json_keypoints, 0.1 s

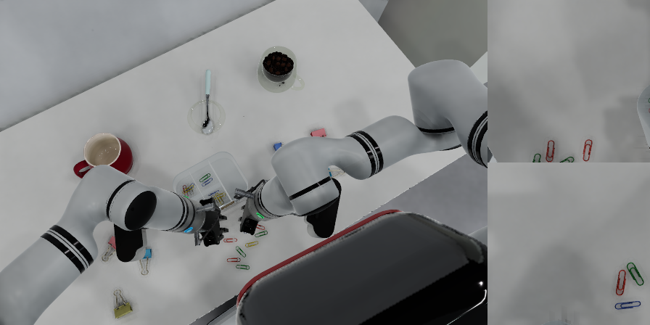R 239 -34 57, 17 16 -97, -67 74 1, 17. L 248 18 60, -15 -31 -94, 90 -43 0, 18. Camera 124 46 806, 27 -18 -95, -55 -83 0
{"right": {"points": [218.1, -53.3, 173.8, 251.2, -47.5, 57.1, 226.3, -19.8, 57.3]}, "left": {"points": [265.3, 56.1, 172.7, 264.7, 10.3, 60.2, 230.6, 26.6, 60.1]}}

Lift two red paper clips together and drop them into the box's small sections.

{"right": {"points": [210.6, -54.5, 171.4, 242.8, -50.6, 54.3, 218.1, -21.8, 54.6]}, "left": {"points": [254.5, 54.2, 169.8, 252.0, 8.5, 57.3, 218.3, 26.4, 57.2]}}
